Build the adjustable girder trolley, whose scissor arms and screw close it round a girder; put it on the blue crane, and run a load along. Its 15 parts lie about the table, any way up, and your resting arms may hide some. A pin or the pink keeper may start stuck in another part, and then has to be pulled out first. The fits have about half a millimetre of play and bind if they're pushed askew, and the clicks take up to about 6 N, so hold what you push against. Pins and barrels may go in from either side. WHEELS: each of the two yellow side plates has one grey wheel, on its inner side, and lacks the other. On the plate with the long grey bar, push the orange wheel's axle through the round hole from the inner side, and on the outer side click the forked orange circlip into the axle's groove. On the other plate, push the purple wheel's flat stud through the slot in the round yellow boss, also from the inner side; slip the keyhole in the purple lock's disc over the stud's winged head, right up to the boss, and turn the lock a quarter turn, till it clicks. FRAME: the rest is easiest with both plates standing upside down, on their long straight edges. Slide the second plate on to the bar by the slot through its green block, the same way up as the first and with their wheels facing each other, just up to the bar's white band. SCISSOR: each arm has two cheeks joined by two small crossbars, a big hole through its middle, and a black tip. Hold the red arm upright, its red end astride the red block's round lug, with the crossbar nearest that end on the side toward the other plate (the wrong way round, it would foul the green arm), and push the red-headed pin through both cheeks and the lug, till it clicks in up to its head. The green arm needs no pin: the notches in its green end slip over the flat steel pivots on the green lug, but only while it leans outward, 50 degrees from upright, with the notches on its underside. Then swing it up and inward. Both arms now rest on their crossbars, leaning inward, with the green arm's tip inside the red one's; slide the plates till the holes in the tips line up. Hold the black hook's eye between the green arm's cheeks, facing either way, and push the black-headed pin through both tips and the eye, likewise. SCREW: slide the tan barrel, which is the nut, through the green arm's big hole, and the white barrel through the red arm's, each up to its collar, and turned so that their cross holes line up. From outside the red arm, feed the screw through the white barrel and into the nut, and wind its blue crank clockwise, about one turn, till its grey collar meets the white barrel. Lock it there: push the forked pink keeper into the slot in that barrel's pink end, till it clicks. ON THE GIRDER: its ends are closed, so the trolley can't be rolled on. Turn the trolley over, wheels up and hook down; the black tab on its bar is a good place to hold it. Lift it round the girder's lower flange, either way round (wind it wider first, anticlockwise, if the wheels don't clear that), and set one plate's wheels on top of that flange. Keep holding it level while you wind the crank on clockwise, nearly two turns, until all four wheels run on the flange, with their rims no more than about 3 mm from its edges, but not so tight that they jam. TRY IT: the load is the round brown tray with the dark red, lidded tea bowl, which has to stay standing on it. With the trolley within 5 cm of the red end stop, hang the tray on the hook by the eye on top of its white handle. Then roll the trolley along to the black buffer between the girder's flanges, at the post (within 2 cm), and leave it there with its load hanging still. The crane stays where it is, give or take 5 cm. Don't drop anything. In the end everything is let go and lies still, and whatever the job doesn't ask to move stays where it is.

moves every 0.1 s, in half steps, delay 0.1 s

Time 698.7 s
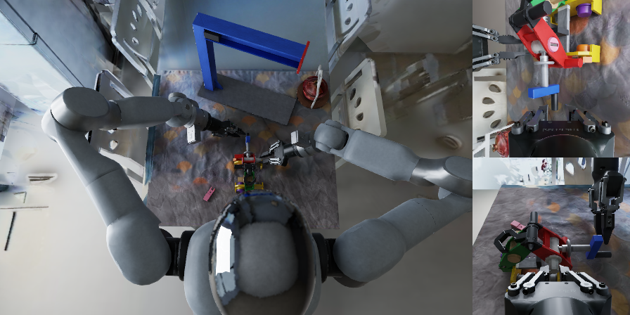C572 R513781339432573499501503600017e634692293 L501783366571571502429571499030e403658327

L502498502
L502498502
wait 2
L510504502
L516512501
L520518501
L520518501
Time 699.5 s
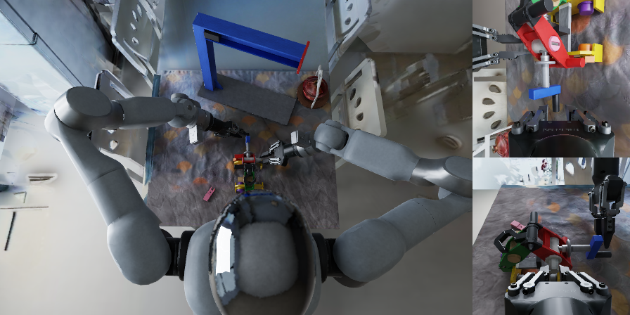C572 R513781339432573499501503600017e634692293 L503785366571571502429571499030e404660328

L518514501
L514510501
L512510503
L512510501
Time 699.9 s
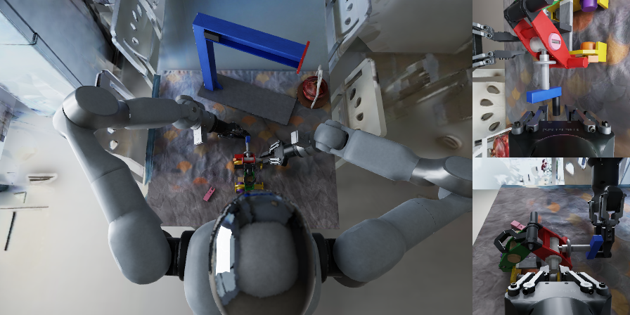C572 R513781339432573499501503600017e634692293 L506788366571571502429571499030e406662330

L512510501
L508506502
L506502502
L506502502
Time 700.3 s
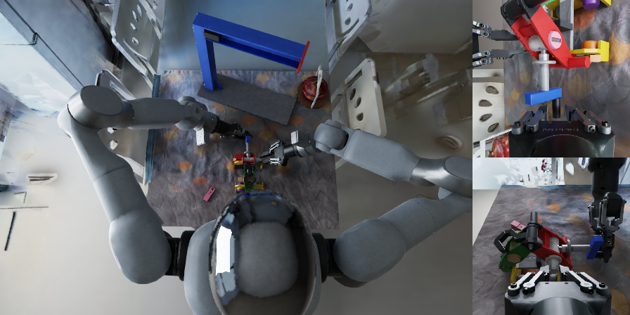C572 R513781339432573499501503600017e634692293 L508789366571571502429571499030e408663331

L504502500500500498471
L502502500500500498471
L500500502500500498482
L500500502500500500488
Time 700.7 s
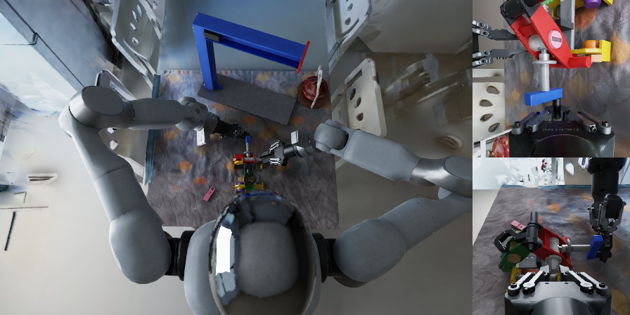C572 R513781339432573498501503600017e634692293 L509790366571570502430571499013e408664331

L500500502500500500488
L500500502500500500488
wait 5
L502498496
L502496492
L512494491
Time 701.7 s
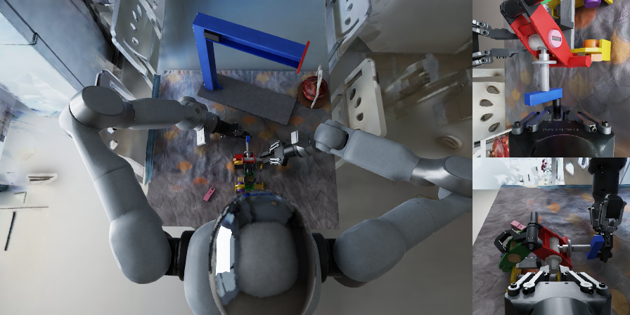C572 R513781339432573499501503600017e634692293 L509790366571570502430571499013e408664331

L522494495
L528488495
L526482495
L520478495
